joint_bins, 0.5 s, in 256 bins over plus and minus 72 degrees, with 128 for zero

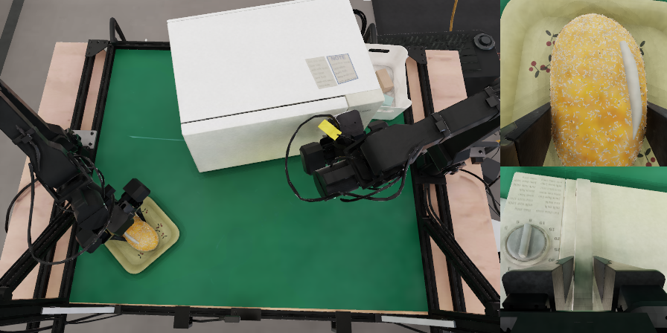R joints 23 89 66 -69 44 92, 12 -177 162, 65 24 -72, -36 93 -1, 20. L joints -49 70 21 -12 -5 -10, -179 286 25, -31 -39 -87, -78 62 0, 56. Camera -314 -8 886, 33 1 -94, 2 -100 -1

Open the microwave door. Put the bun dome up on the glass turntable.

140 137 137 117 127 145 63 128 128 128 128 128 128 164
